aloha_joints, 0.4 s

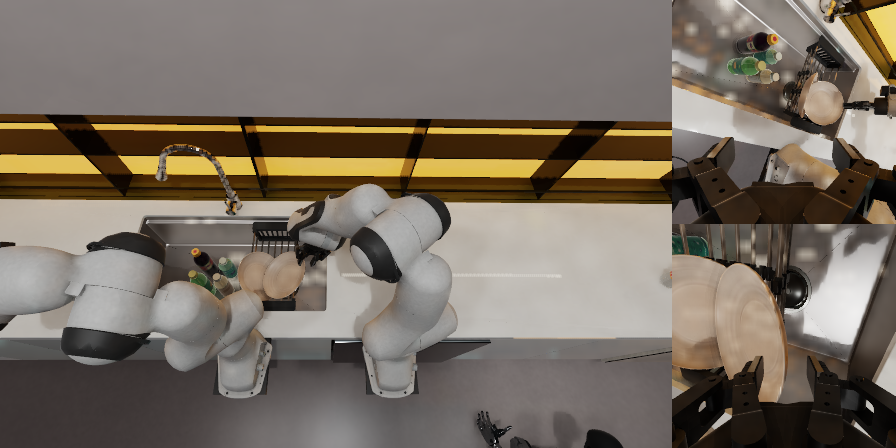R joints 19 11 17 -147 48 148 -61, 303 48 39, -28 36 -89, 9 -92 -39, 40. L joints 37 -4 47 -112 -17 77 13, 119 637 346, 27 -56 -78, 35 -70 62, 85. Camera -176 -41 1195, 49 -2 -87, 0 -100 2
[0.645, -0.068, 0.821, -1.960, -0.299, 1.341, 0.229, 1.00, 0.335, 0.193, 0.297, -2.572, 0.837, 2.577, -1.061, 0.47]

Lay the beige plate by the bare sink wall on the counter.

[0.645, -0.068, 0.821, -1.960, -0.299, 1.341, 0.229, 1.00, 0.349, 0.287, 0.325, -2.548, 0.901, 2.656, -1.112, 0.28]
